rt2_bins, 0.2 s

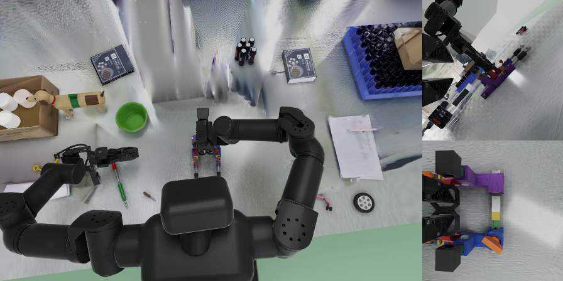R 360 -30 59, 0 0 -100, 0 -100 0, 19. L 338 272 139, 16 -96 -22, 72 26 -65, 24. Camera 43 -41 1224, 30 -1 -96, -4 -100 -1

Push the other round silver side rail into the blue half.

0 128 128 128 128 128 128 204 129 129 129 128 127 128 200
